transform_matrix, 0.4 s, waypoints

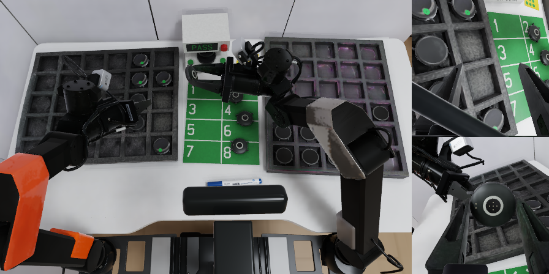R 383 49 203, 14 99 5, 95 -12 -30, 46. L 359 196 124, 64 -52 -57, -24 -84 49, 58. Camera 9 25 790, 35 1 -94, -2 -100 -2
right matrix: 0.290 0.946 0.143 0.383 -0.090 -0.122 0.988 0.049 0.953 -0.299 0.050 0.203; gripper: 0.046
left matrix: 0.730 -0.244 0.638 0.359 0.175 -0.836 -0.519 0.196 0.661 0.491 -0.568 0.124; gripper: 0.058

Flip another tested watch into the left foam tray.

right matrix: 0.187 0.982 -0.017 0.399 -0.268 0.068 0.961 0.062 0.945 -0.175 0.276 0.243; gripper: 0.034
left matrix: 0.700 -0.043 0.712 0.379 0.675 -0.285 -0.680 0.141 0.232 0.957 -0.171 0.188; gripper: 0.060
